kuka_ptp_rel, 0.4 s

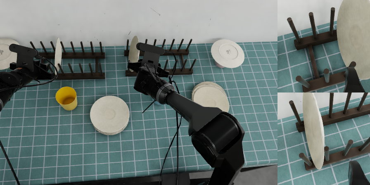R joints 33 108 -76 -53 41 85, 454 -143 165, 67 -19 -72, -29 -96 -2, 27. L joints -1 98 -61 -54 13 64, 467 248 158, 71 -22 -67, -30 -95 -1, 32. Camera -1 -6 910, 42 -11 -90, -7 -99 9

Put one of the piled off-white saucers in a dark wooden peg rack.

R: PTP_REL {A1 -7.74, A2 -8.06, A3 13.47, A4 -0.77, A5 -11.58, A6 7.14}
R: GRIP(27.6)
L: PTP_REL {A1 0.48, A2 -0.82, A3 2.68, A4 3.97, A5 -4.59, A6 5.29}
L: GRIP(32.9)
